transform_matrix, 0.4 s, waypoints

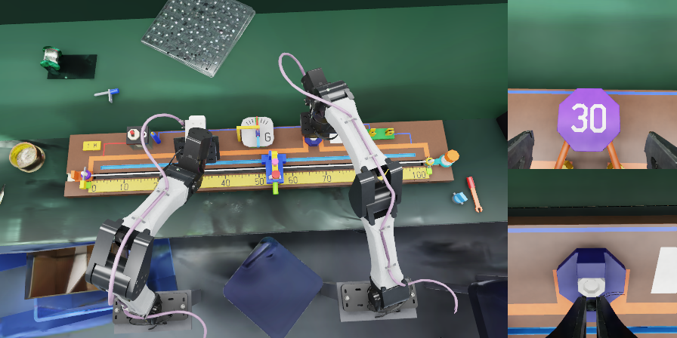R 465 -174 69, 0 0 -100, -1 -100 0, 6. L 454 165 98, 71 0 -71, 0 -100 -1, 68. Camera 81 24 1084, 27 -1 -96, -5 -100 0
right matrix: 1.000 -0.005 -0.001 0.465 -0.005 -1.000 -0.005 -0.174 -0.001 0.005 -1.000 0.069; gripper: 0.006
left matrix: 0.706 -0.003 0.708 0.454 -0.010 -1.000 0.005 0.165 0.708 -0.010 -0.706 0.098; gripper: 0.068

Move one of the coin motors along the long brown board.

right matrix: 1.000 -0.004 0.002 0.466 -0.004 -1.000 -0.006 -0.174 0.002 0.006 -1.000 0.054; gripper: 0.000
left matrix: 0.707 -0.004 0.708 0.454 -0.010 -1.000 0.005 0.165 0.708 -0.010 -0.707 0.098
